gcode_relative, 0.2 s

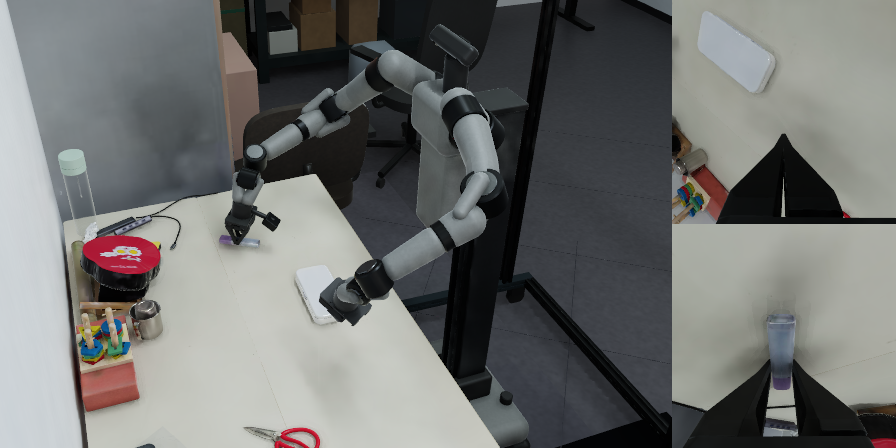R 506 -235 20, 15 -10 -98, 55 83 0, 25. L 397 287 117, -1 -41 -91, -49 80 -36, 0. Camera 865 1483 1254, -29 -77 -56, -93 36 0

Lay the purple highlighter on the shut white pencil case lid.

T1 G91 G1 X-2.6 Y2.4 Z17.9 A0.0 B0.3 C0.4 S20.2
